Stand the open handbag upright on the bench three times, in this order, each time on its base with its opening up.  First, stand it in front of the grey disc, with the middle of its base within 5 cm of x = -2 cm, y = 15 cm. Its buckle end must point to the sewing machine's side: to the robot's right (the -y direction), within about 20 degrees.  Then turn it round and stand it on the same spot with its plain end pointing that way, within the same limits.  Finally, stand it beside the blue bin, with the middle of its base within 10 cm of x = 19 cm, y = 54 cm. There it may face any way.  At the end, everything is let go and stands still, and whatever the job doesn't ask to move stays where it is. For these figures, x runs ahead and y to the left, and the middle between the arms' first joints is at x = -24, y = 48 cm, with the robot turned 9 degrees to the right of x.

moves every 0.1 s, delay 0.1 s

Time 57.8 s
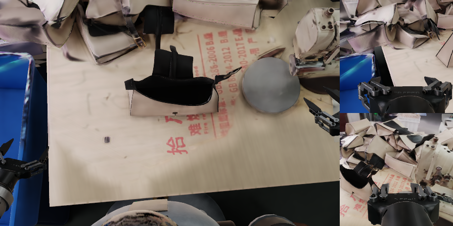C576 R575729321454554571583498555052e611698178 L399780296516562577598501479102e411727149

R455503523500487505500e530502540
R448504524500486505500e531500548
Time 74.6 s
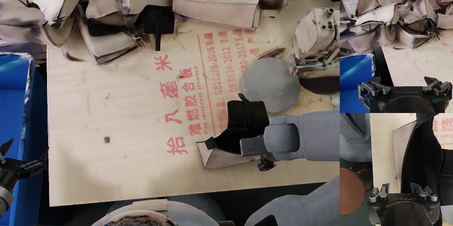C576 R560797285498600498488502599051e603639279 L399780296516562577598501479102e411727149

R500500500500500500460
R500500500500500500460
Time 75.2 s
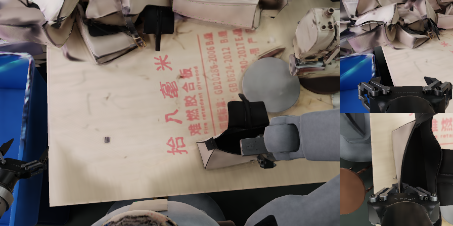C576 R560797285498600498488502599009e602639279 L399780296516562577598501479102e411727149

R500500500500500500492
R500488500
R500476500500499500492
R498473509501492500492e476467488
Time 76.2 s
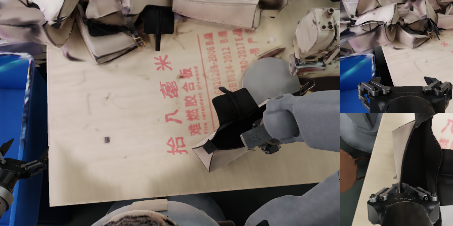C576 R559786294499600497451502587009e588625278 L399780296516562577598501479102e411727149

R499500507501465500492
R500500501500457499492
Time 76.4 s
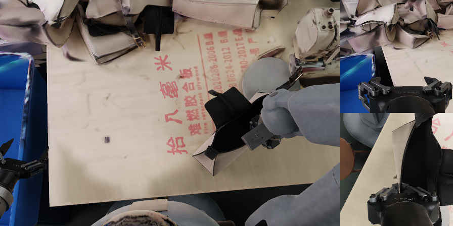C576 R560786296500600498430502572009e585624280 L399780296516562577598501479102e411727149

R500500499500450499492
R500499499500448500492
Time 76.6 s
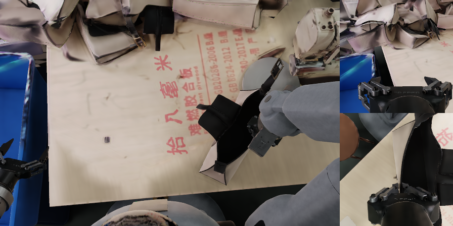C576 R560786296501600498413502550009e582623281 L399780296516562577598501479102e411727149

R501499499499449500492
R501500499500449500492
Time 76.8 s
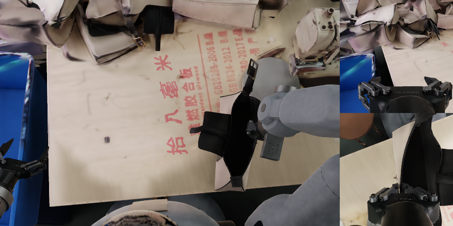C576 R561786297502600498401502513009e578622282 L399780296516562577598501479102e411727149

R500500500500448500492
R499500498499455500492
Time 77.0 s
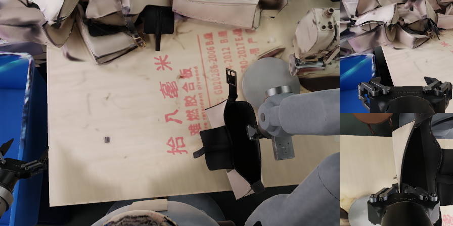C576 R562786299503600499407502464009e576621282 L399780296516562577598501479102e411727149

R500500499500462500492
R499500504500471500492
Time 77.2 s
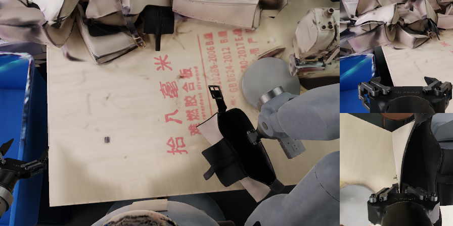C576 R563786300503600500421502439009e574621283 L399780296516562577598501479102e411727149

R497500508500479500492
R495501515500480500492
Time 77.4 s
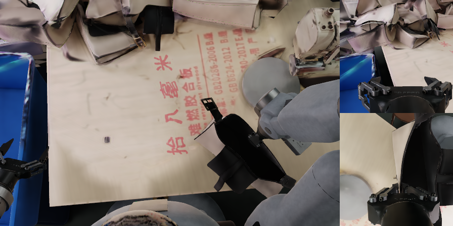C576 R562787301503600500432502427009e572621284 L399780296516562577598501479102e411727149

R494502517500480500492
R494504518501480500492
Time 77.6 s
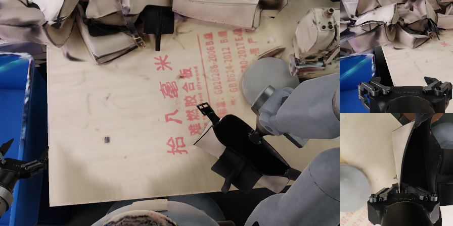C576 R561787304504600500443502418009e570621285 L399780296516562577598501479102e411727149

R494506518501480501492e501508510
R494509518500480501492e503511512
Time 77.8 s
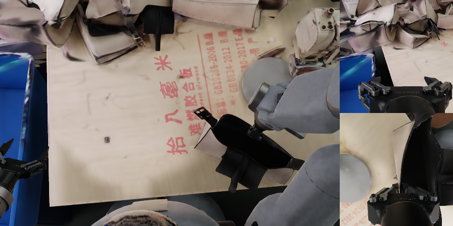C576 R561788307504600501453502412009e569622287 L399780296516562577598501479102e411727149

R493511518500480501492
R493511517500481501492
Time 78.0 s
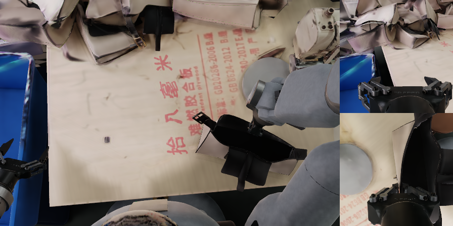C576 R559790312503600501470502405009e569625290 L399780296516562577598501479102e411727149

R494510515500483500492
R496507511501489500492e504509507
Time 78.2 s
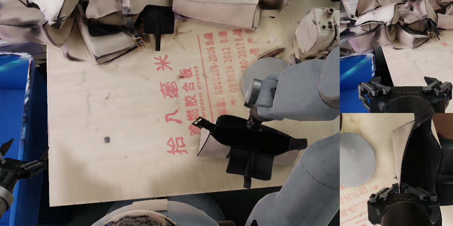C576 R558792314503600501479502402009e568626292 L399780296516562577598501479102e411727149

R496506508501491501492e509508505
R496506507500491501492
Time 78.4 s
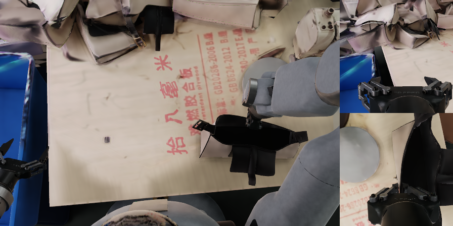C576 R558794316503600502488502401009e568628294 L399780296516562577598501479102e411727149

R495505507500492501492
R496503506500494501492
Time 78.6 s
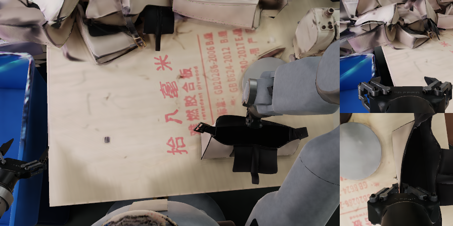C576 R557795317503600502493502400009e569629295 L399780296516562577598501479102e411727149

R497503504500495500492e507505502
R497504504500495500492e509506502
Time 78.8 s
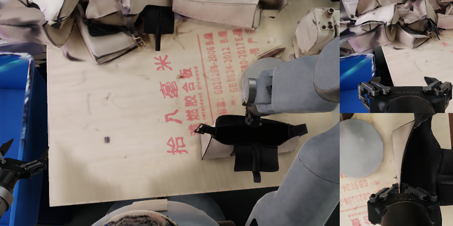C576 R557796318503600502498502400009e569630296 L399780296516562577598501479102e411727149

R496504504500496501492
R497502503
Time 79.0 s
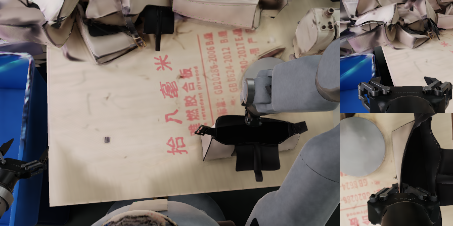C576 R557797319503600502500502400009e570631296 L399780296516562577598501479102e411727149

R497502502
R497502501
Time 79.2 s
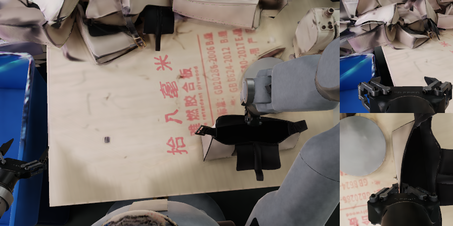C576 R557797319503600502501502400009e570632297 L399780296516562577598501479102e411727149

R497501502500499501540
R497500502501499501540e506502499
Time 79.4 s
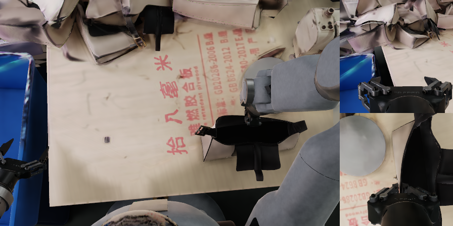C576 R557797319503600501501501400014e570632297 L399780296516562577598501479102e411727149

R497500502501499501537e506501499
R498500500500500501518
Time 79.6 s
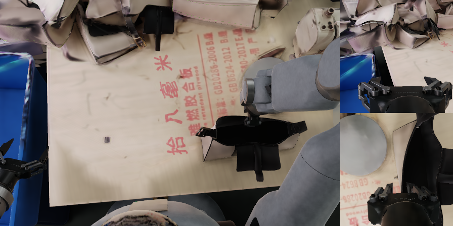C576 R557797320503600502501502400045e571632297 L399780296516562577598501479102e411727149

R498500500500500501506
R498500501
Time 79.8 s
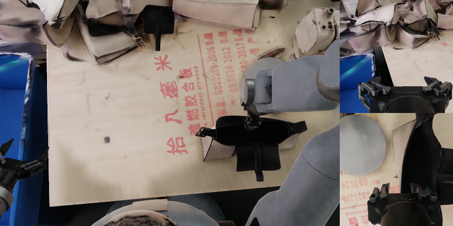C576 R556797319502600502502502400050e571632297 L399780296516562577598501479102e411727149

hold
hold
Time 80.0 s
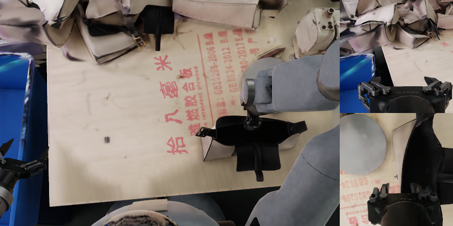C576 R556797319502600502501502400051e573633296 L399780296516562577598501479102e411727149

hold
R499500500500500508500
R499500500500500516500
R504500501500502519500
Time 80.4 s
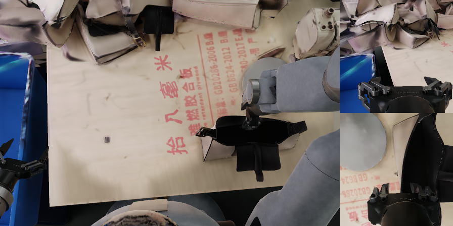C576 R554798319490599502503502400051e578634294 L399780296516562577598501479102e411727149

R504500502500502519500
R504500502500501519500
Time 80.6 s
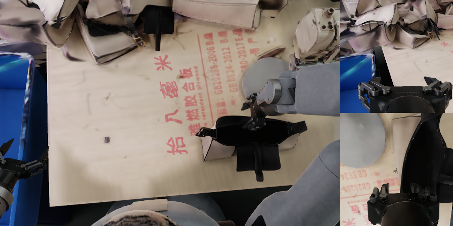C576 R553798319479598502502502400051e585635292 L399780296516562577598501479102e411727149

R504500502500501519500
R505501502500502511500
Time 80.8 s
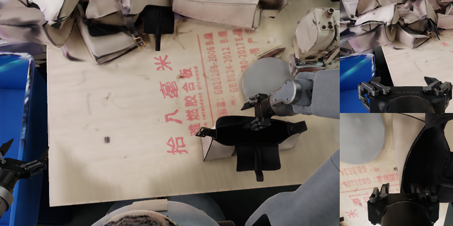C576 R552797319461592502502503400051e594639288 L399780296516562577598501479102e411727149

R506502500e503503500
Re495498503
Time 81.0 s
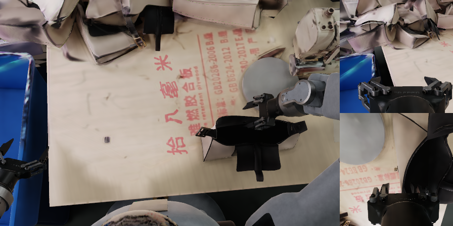C576 R553798320459591503500503400051e597641287 L399780296516562577598501479102e411727149

R502501498
R501501499
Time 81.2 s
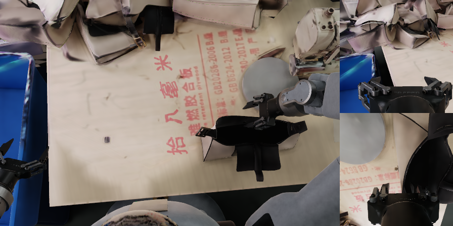C576 R553798320459591502501503400051e596641288 L399780296516562577598501479102e411727149

hold
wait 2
R500500499500500500460
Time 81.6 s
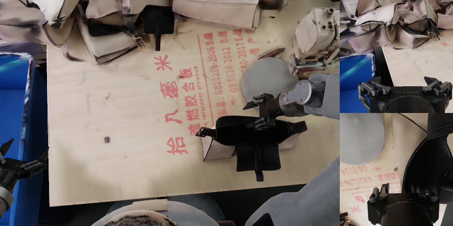C576 R553798320459591502500503400051e596641288 L399780296516562577598501479102e411727149

R500500500500500500460
R500500500500500500460
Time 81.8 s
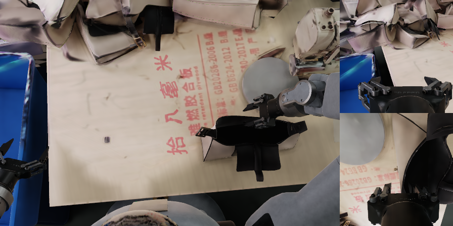C576 R554798320459591502500503400023e596641288 L399780296516562577598501479102e411727149

R500500500500500500478
R500500501500500500492
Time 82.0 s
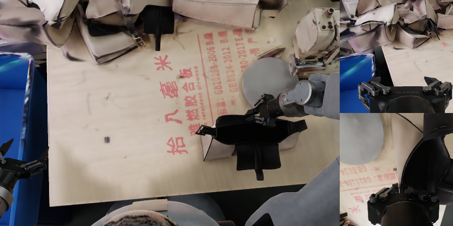C576 R553798319459591502500502400009e596641288 L399780296516562577598501479102e411727149

R500500500500500500493
R500500500500500500493
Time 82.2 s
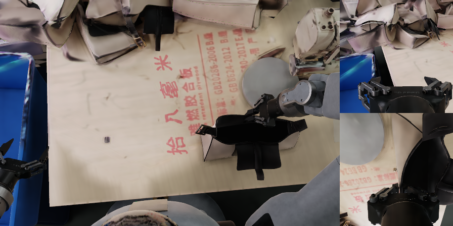C576 R553798319459591502500502400009e596640288 L399780296516562577598501479102e411727149

R497489501
R494478501
R481478505501501500493
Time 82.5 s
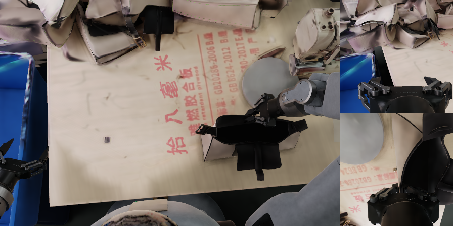C576 R552794320459591502500502400009e595638286 L399780296516562577598501479102e411727149

R471484507
R468488506500501500493
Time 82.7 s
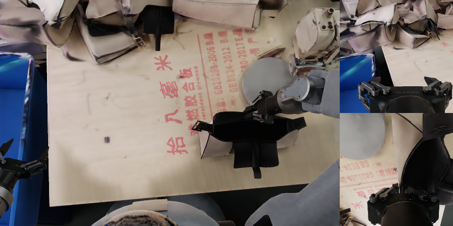C576 R548791321460592503498502400008e593635286 L399780296516562577598501479102e411727149

R467493508
R464497509501501500493
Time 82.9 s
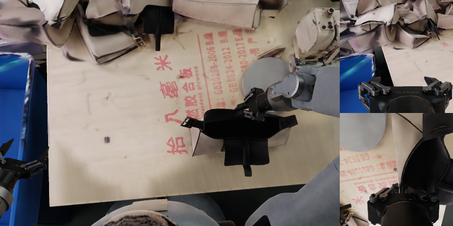C576 R543790322460592503497502400008e591635287 L399780296516562577598501479102e411727149

R461499508501502501493
R472499503e483500512
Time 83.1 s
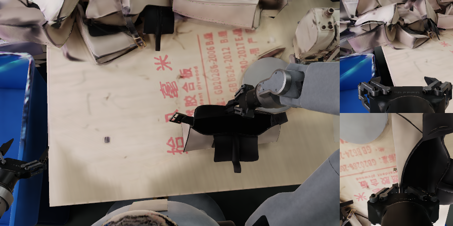C576 R535789325460592505495503400008e587634290 L399780296516562577598501479102e411727149

R472500503e481499513
R468500507500501500493
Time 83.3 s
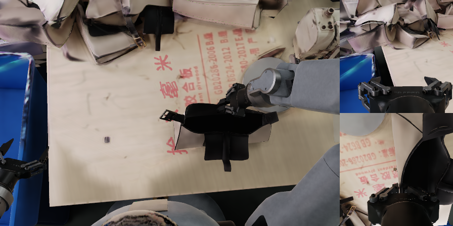C576 R530790325460592505494503400009e584635292 L399780296516562577598501479102e411727149

R461499508500502500493
R472499506
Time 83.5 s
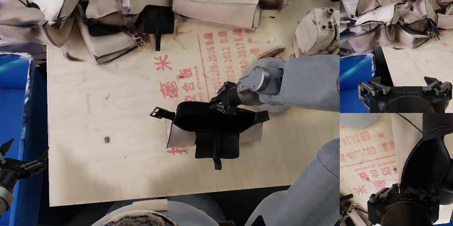C576 R523790327461592506492503400009e580635295 L399780296516562577598501479102e411727149

R472499505500500501493
R469500508500502500493
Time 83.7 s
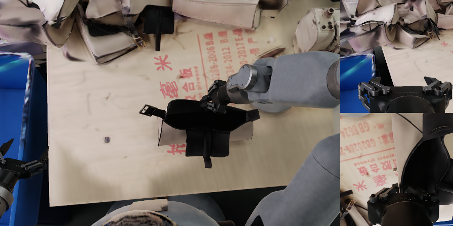C576 R519790328460592506492503400009e578635296 L399780296516562577598501479102e411727149

R461499510
R472499507500500500493
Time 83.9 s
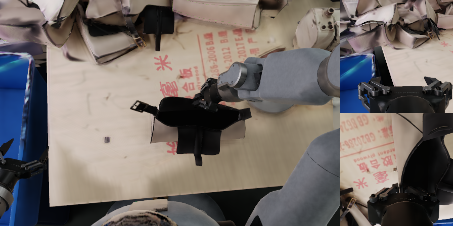C576 R511790330461592506490503401009e574636299 L399780296516562577598501479102e411727149

R473499507500501501493
R468500508500502500493
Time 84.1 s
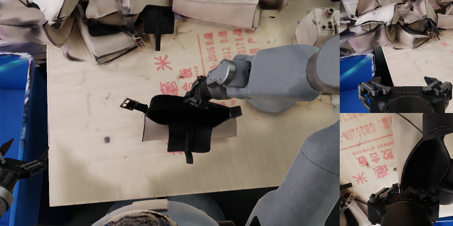C576 R508790331461592506489502401009e571637301 L399780296516562577598501479102e411727149

R461499509501502501493
R472498507
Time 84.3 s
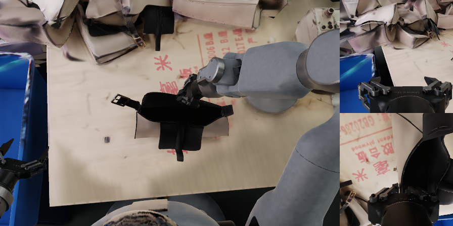C576 R499790333461592508487503401009e568638303 L399780296516562577598501479102e411727149

R473499506500501500493
R468500508
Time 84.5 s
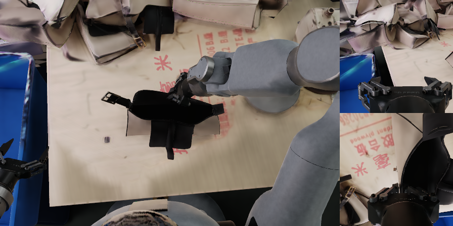C576 R495790334461592508485502401009e564639305 L399780296516562577598501479102e411727149

R459498509501501501493e491515512
R472498507e503516509
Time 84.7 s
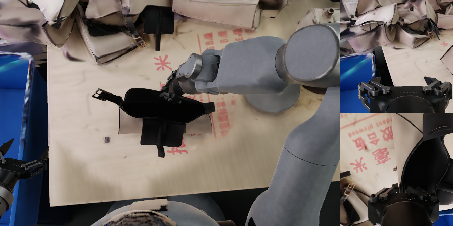C576 R488790336462592509485503401009e562642307 L399780296516562577598501479102e411727149

R471498506500502501493
R467499509500503501493
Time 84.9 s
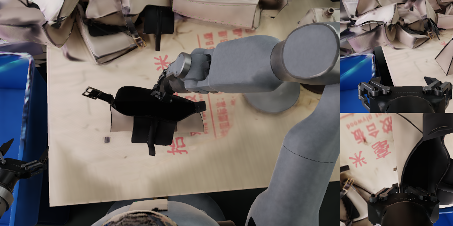C576 R484790336461592509484503401008e561644308 L399780296516562577598501479102e411727149

R459498510e488517511
R472498508e499518509
